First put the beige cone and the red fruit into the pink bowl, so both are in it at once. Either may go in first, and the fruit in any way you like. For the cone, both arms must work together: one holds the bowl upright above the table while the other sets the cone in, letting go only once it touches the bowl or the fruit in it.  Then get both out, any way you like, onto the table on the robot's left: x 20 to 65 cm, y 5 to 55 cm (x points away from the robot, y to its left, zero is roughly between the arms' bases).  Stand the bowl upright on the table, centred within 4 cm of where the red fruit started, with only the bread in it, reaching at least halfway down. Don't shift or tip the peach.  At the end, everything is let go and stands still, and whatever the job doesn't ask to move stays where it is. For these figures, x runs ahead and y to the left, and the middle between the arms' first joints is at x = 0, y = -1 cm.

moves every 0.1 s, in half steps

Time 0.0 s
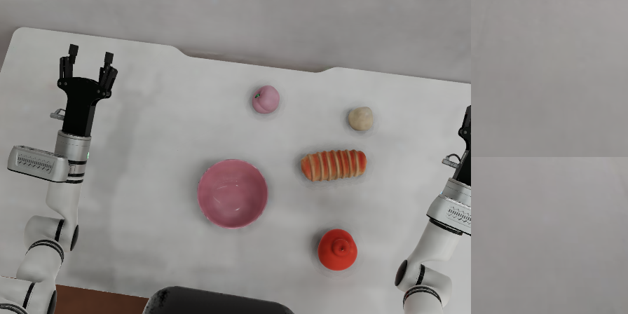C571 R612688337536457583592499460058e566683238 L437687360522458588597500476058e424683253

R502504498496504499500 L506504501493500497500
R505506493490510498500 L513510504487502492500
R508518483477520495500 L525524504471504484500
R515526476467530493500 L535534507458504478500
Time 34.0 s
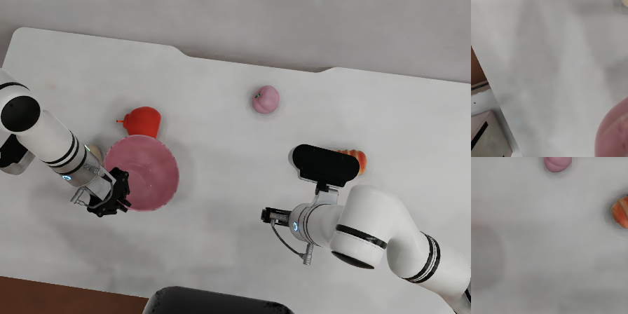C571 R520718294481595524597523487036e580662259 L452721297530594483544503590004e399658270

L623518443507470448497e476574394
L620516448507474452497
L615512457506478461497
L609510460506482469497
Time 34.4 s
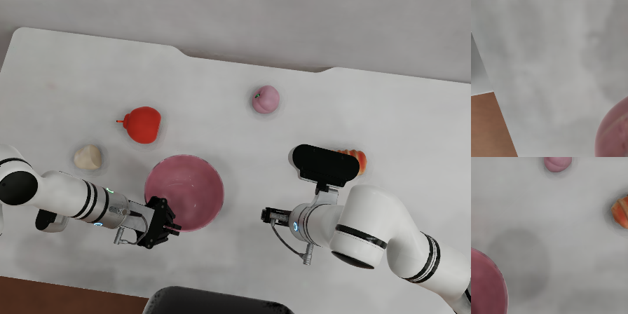C571 R520718294481595524597523487036e580662259 L473725289556583494527489596004e398671252

L606508464508486475497
L604508466509488476497
L591504470507490479497
L579502476505492481497
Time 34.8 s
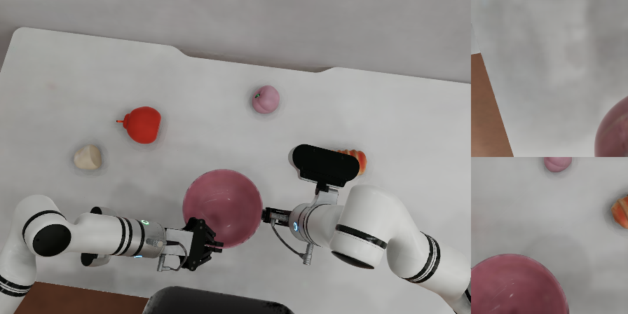C571 R520718294481595524597523487036e580662259 L492727282568573503517480596004e406680237

L555500486504494487497
L537498491503494492497e506504483
L516498498e493498497
hold
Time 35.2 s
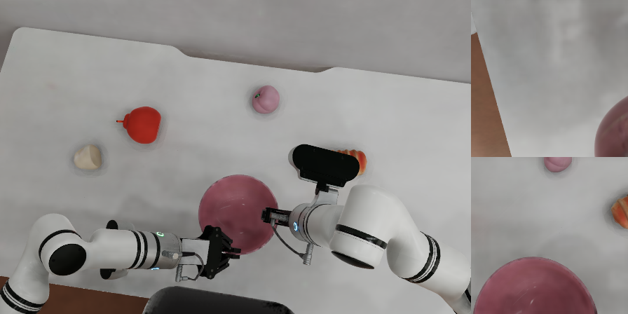C571 R520718294481595524597523487036e580662259 L500728279572569507513478597004e409682232

L499498504
L500496502
L500496502
L500496502
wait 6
R498504500
R498508500
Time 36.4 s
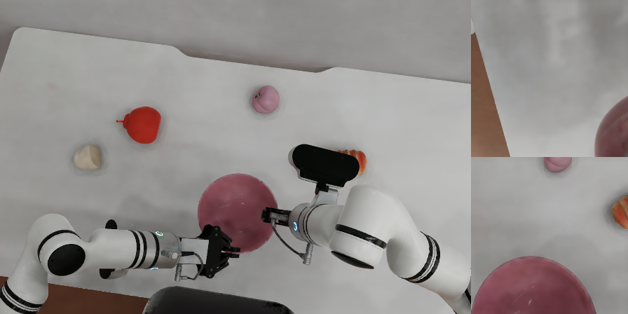C571 R520718294481595524596523487036e580662259 L500728280572569507512477597004e409682232

R496516501
R494522501
R492530501
R490534501
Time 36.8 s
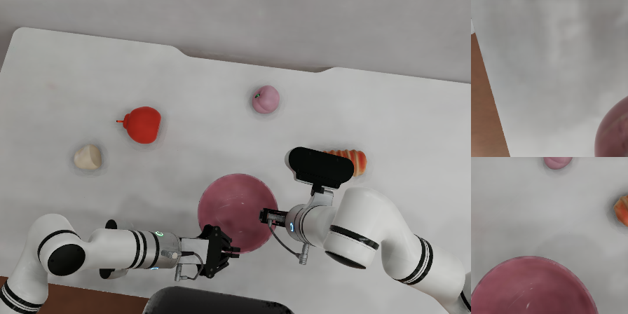C571 R519722295481595524597523487036e580664258 L500728280572569507512477597004e409682232

R492532501
R492526501
R494518501
R496512499
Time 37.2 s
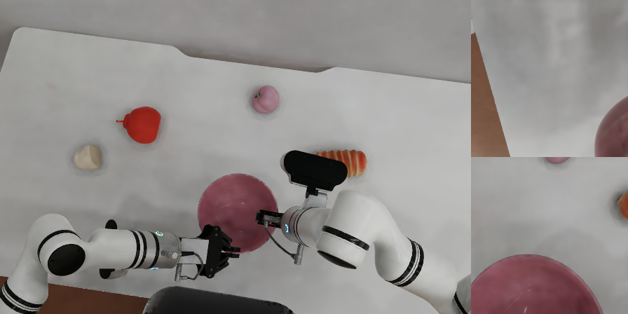C571 R518728295481595524597523487036e579666256 L500728280572569507512477597004e409682232

R498506500500500500464
R498502500500500500464
R498500500500500500477
hold
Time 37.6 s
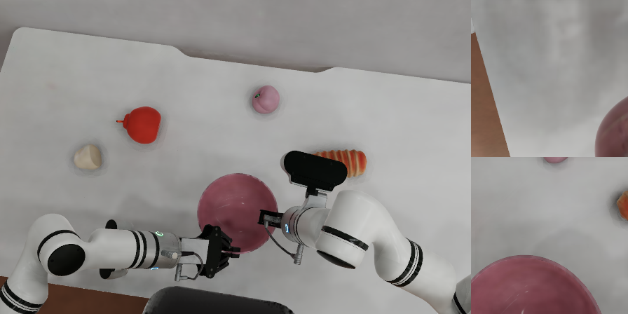C571 R518728295481595524597522486004e579666256 L500727280572569507512477597004e409682232

R496500499
R496500499
R496500499
R496500499
R496500499
R498500498
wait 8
L500500500500500500529
L500500500500500500529
L500500502500500500521
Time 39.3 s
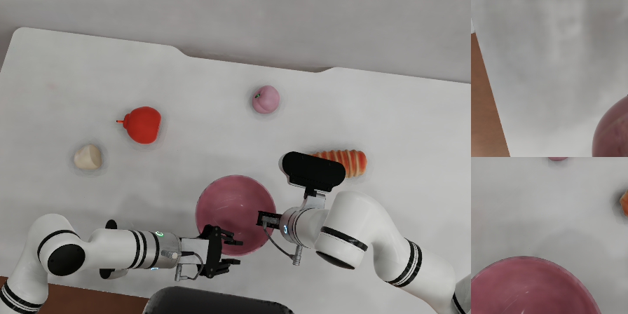C571 R517728295480595523596523487004e579666256 L500727280572569507512477597029e409682232

R503500504 L500502500500500500505
hold
hold
R504500501
R504500501 L498496498
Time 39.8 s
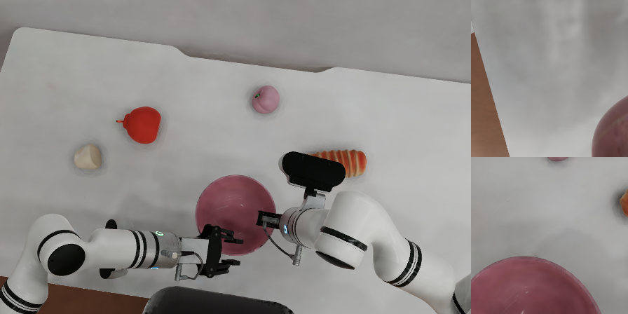C571 R517728295481595523596523487004e579666256 L500727280572569507512477597032e408682232

L496490499
R504500501 L490476499
R506500501 L486464500
R526504496 L471458508501502504500e470482533
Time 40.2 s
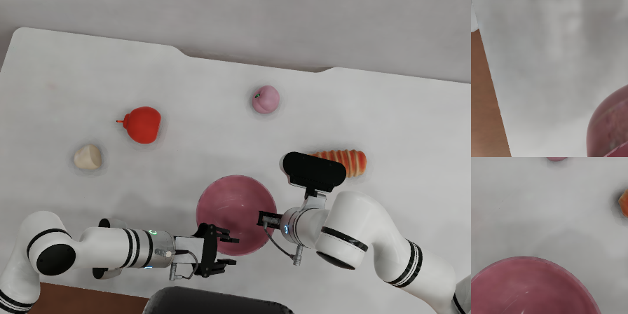C571 R518728294481595523597523487004e581666255 L498722280572569507512478597032e406680234

R546508493 L458458516501502508500e464476544
R579514486 L436468532504502516500
R600516481 L423476540505504519500
R622522476 L410482550505502523500
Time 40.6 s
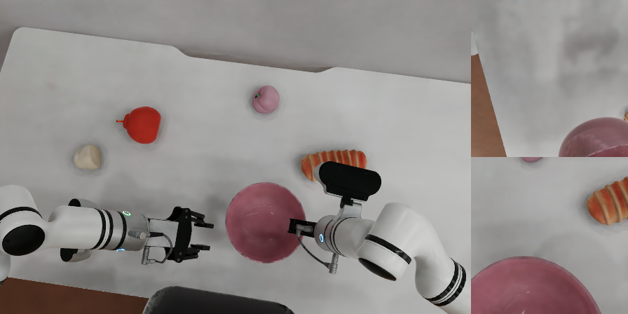C571 R534731291480595524597523488004e592665244 L485716286565576507515478596032e398674243

R626524475 L405484552506502525500
R623530474 L401484555506502527500
R616534475 L401484557504500528500
R600544479 L401484557504500526500
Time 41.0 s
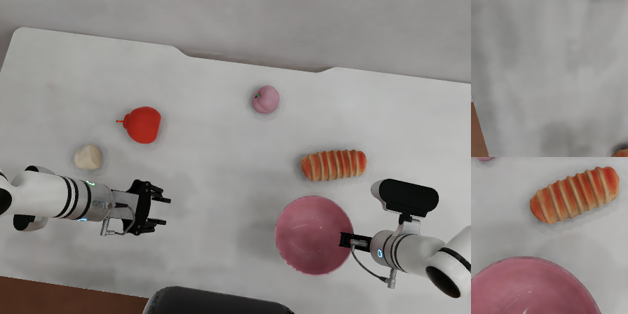C571 R556737287480595524597523489004e604660225 L465713297551586509519479596032e391663253

R586552483 L401482557504500526500
R562554485 L401482555504500526500
R547554489 L403482557504500526500
R525546492 L403482557503500524500
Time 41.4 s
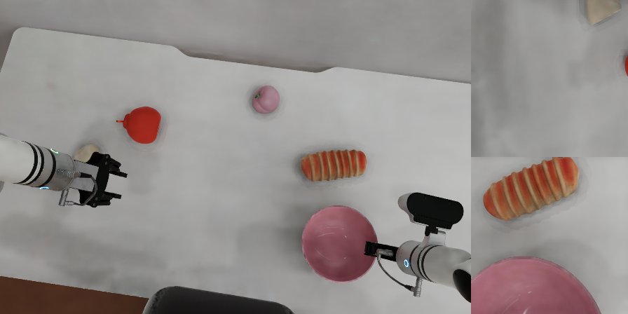C571 R568748285481595524597522487004e605660217 L445710308535593511523480595032e387653260

R511536494 L405480556505500523500e483440523
R504526499 L420482546503498522500e487448518
R502522500 L433484538503500518500
R500516500 L457490526501500510500
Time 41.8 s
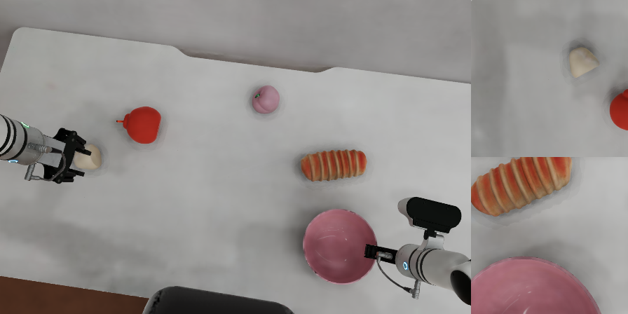C571 R569753284481595524597523487004e604661216 L431707315523596513526481595032e385645263

R500510500 L476494514501498506500
R502506500 L493496505
L496498503
hold
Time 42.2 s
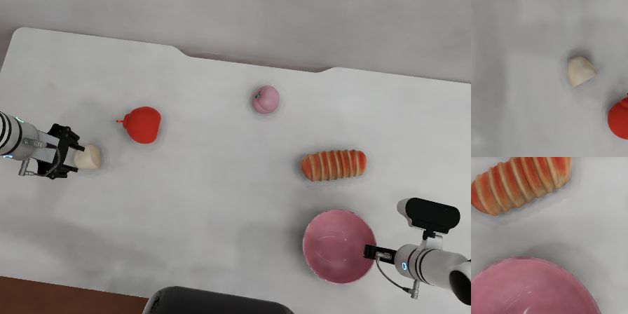C571 R569754284481595524596523487004e603662216 L428707317521597513525482595032e385643264

hold
R502502500500500500532
R500502500500500500532
R500500498500500500525
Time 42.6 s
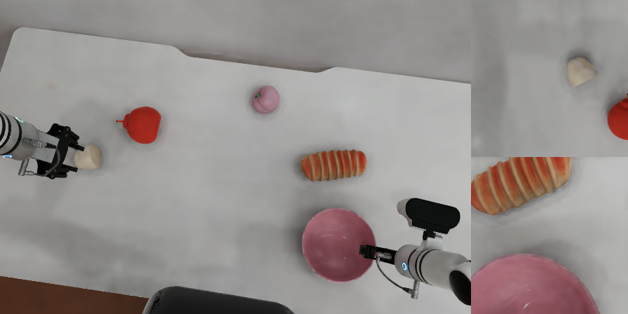C571 R569754284481595524596523487031e603662216 L428707317521597513525481595032e385643264

R500500500500500500507
hold
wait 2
R502492500
R502486498
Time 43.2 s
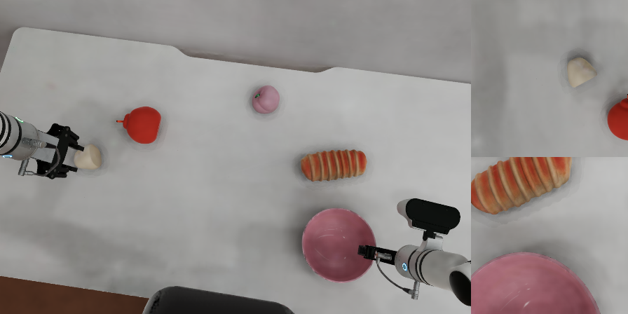C571 R569754284481595524597523487034e603662216 L428707317521597513525482595032e385643264

R505472495500502500489
R507462493500502500489
R505454505498514502485
R500450516499526504491
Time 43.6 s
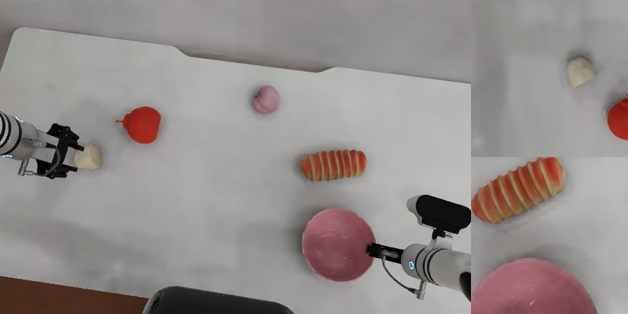C571 R570746284481595524595524479020e605659216 L428707317521597513525482595032e385643264

R486458542499538506506
R477468562497550508510
R464482582498556510518
R461494589498560510513
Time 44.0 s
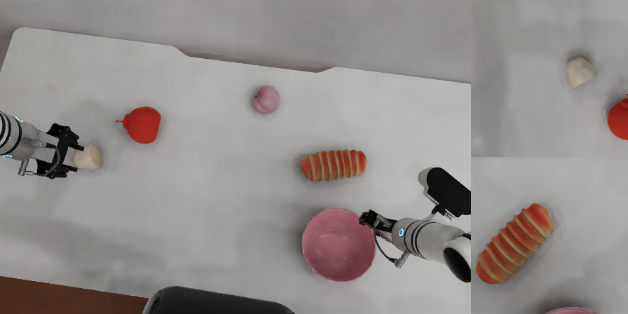C571 R566741297486595529577529443033e601664226 L428707317521597513525482595032e385643264

R457500591498560510527
R457502591496560511521
R460508585496556511513
R462516574498550510500
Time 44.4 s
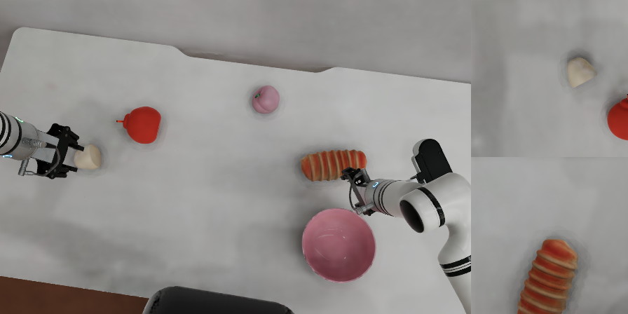C571 R559742313491595531547531417057e590669241 L428707317521597513525482595032e385643264

R472530557497542508500
R476538546497538507500
R482538531499530504500
R483536525499524504500
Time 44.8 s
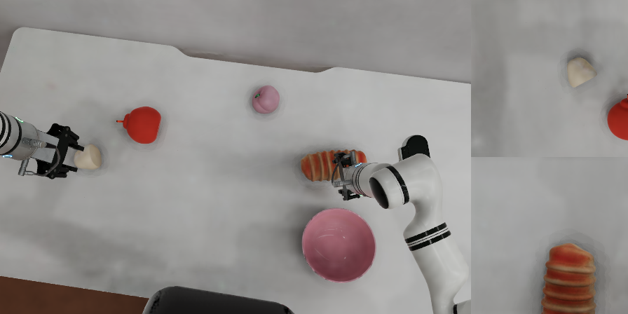C571 R555749323496595531521531407057e579672249 L428707317521597513525482595032e385643264

R492526515499516504500
R494514511500510502500
R497504507
R496500503
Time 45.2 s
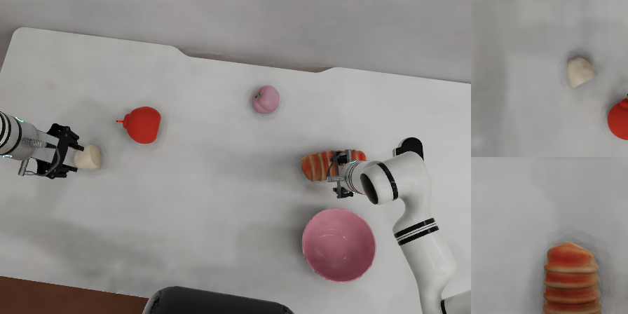C571 R554753325497595531512531406057e576673250 L428707317521597513525482595032e385643264

hold
hold
R502504502
R505510503
R505512503
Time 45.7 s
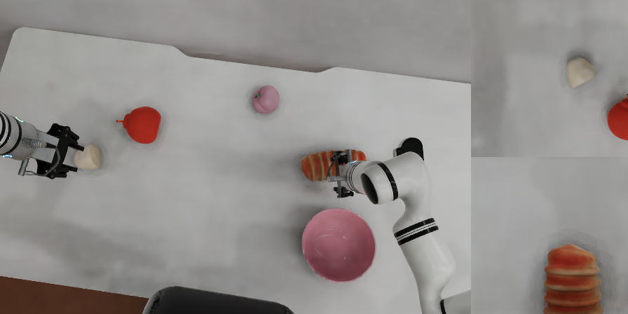C571 R554754325497595531512531406057e575673250 L428707317521597513525482595032e385643264

R502512502
R503512504
R503510504
R502510502
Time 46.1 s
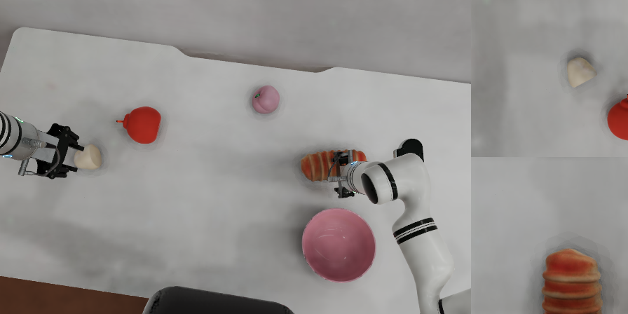C571 R555756326497595531512531406057e575673250 L428707317521597513525482595032e385643264

R500512502
R500508502
R500508500
R498510500
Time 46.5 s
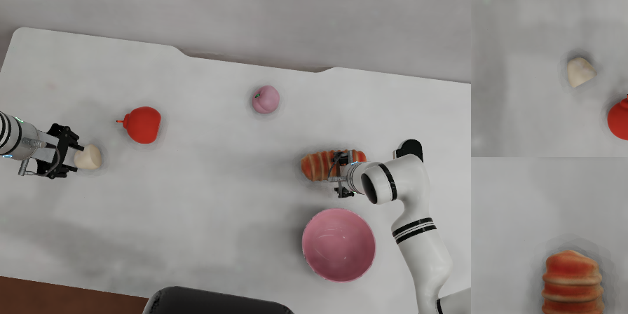C571 R555758326497595531512532406057e574673250 L428707317521597513525482595032e385643264

R498512498
R498512498
R498512498e505496503
R500500500
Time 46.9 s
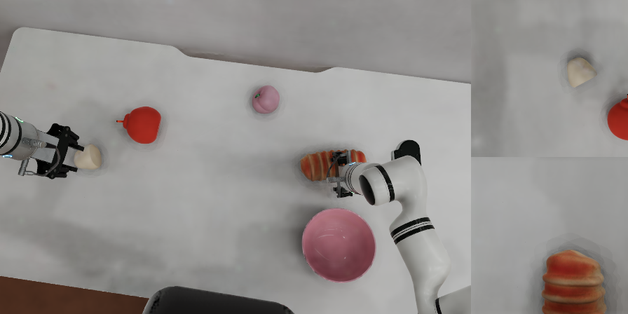C571 R555760327497595532512532406057e574673251 L428707317521597513525482595032e385643264

R500500500500500500500
R500500498
hold
R500504500
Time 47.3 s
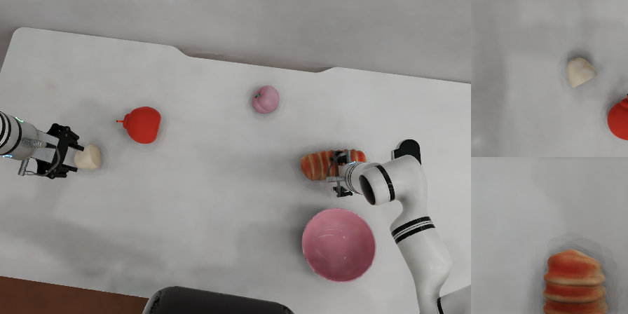C571 R555759327497595532512532406057e575673251 L428707317521597513525482595032e385643264

R500506502496500501500
R499506510
R498508514
R498510514
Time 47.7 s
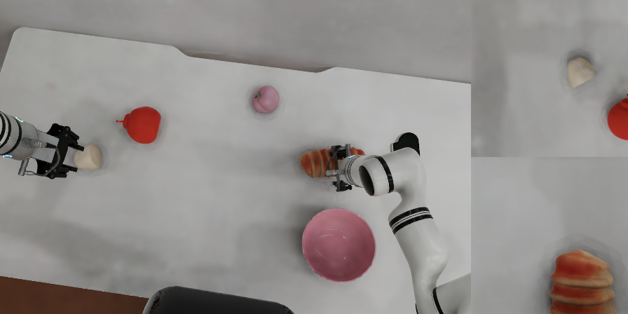C571 R555760331496595532512532406058e573671255 L428707317521597513525482595032e385643264

R498510514
R498510512
R498510512
R498510512
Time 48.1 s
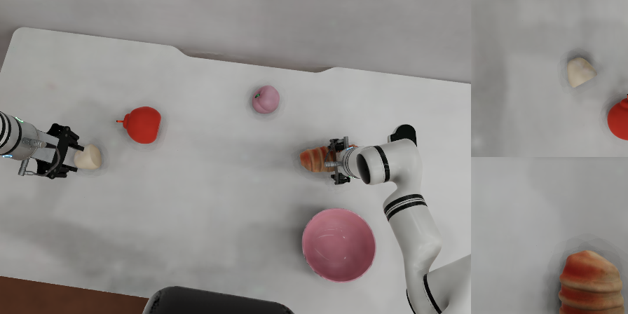C571 R555761335497595532512532406058e569668259 L428707317521597513525482595032e385643264

R496508513
R496508513
R496506513
R496502513
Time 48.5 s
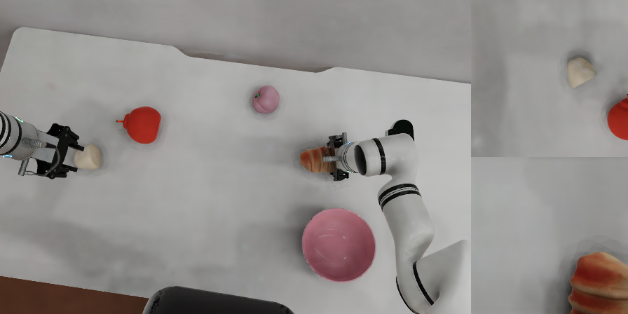C571 R555763337497595531512531406058e566666262 L428707317521597513525482595032e385643264

R495500509
R497500505500500502460
R496500503500500502460
R498500500500500500460
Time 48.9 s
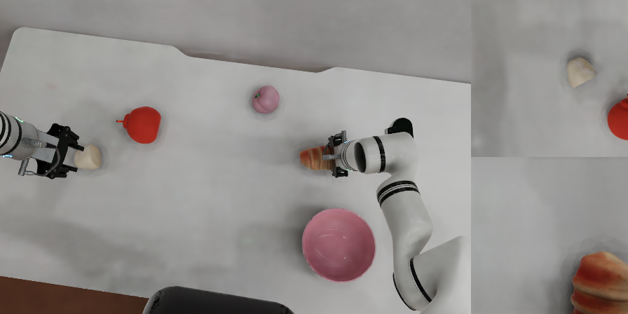C571 R554763338496595531512531406042e565665263 L428707317521597513525482595032e385643264

R498498500500500500460
R498498500500500500460
R500500500500500500460
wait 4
R500496500
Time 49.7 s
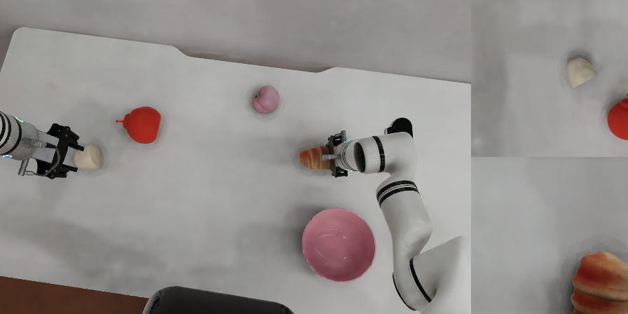C571 R554763338496595531512531406042e565665263 L428707317521597513525482595032e385643264

R500490500
R501476496
R503464493
R504444485
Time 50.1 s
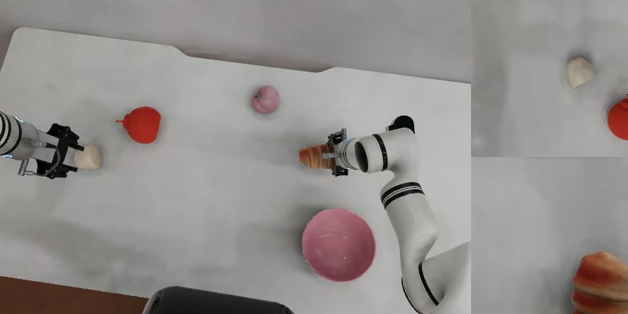C571 R553757337496595531512531406042e569666262 L428707317521597513525482595032e385643264

R503428479498500500490
R502420461495498507490
R498418448492498513490
R498426430487498520490
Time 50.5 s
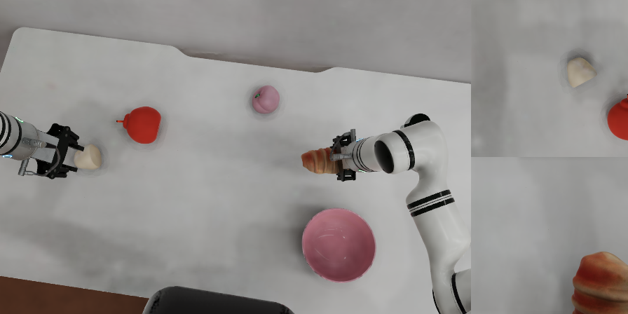C571 R552743330491596527511528405042e577666258 L428707317521597513525482595032e385643264

R494430418482496527490
R496448406478496531490
R496462402479496533490
R492482392477496534490
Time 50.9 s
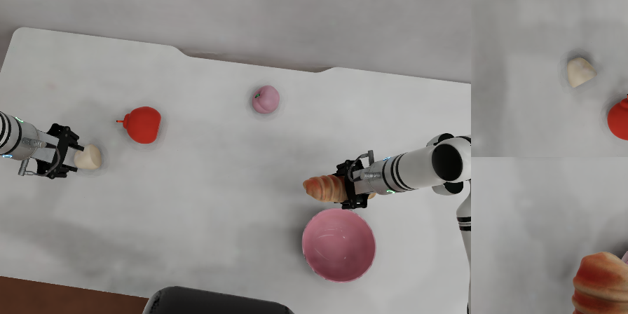C571 R549732309466593511510515402042e587665250 L428707317521597513525482595032e385643264

R492496392477496534490
R491510400478496531490
R493518408478496528490
R494524432483498521490
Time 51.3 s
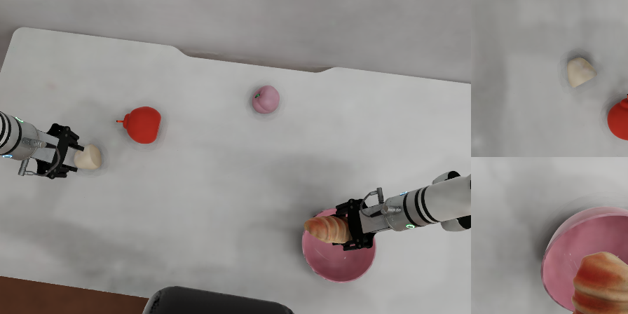C571 R547734290447585496513503401042e591668241 L428707317521597513525482595032e385643264

R495526454490500516490
R497522476495500509490
R499518492
R498508500
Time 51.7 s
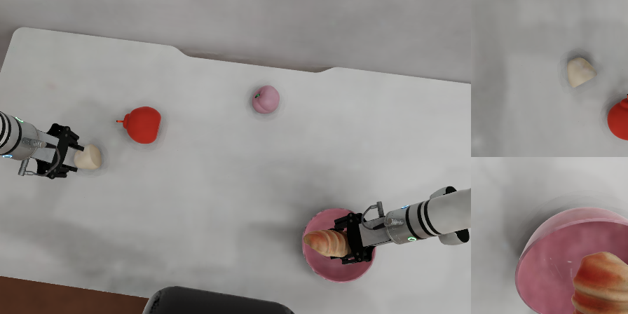C571 R547738285443582493513500401042e591670239 L428707317521597513525482595032e385643264

hold
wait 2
R498504500
R498510500
R500524500
